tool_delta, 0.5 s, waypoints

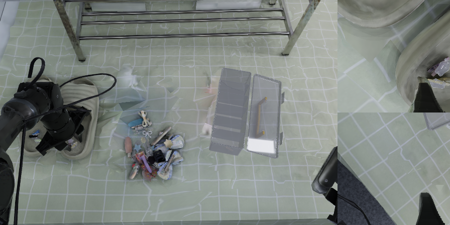R 319 600 146, -12 91 39, 56 -26 79, 31. L -249 721 279, 0 100 -4, 64 3 77, 29. Camera 761, 0 89 45, 100 0 0

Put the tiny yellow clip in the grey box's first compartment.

R500500500500500500499 L500501510500500500501
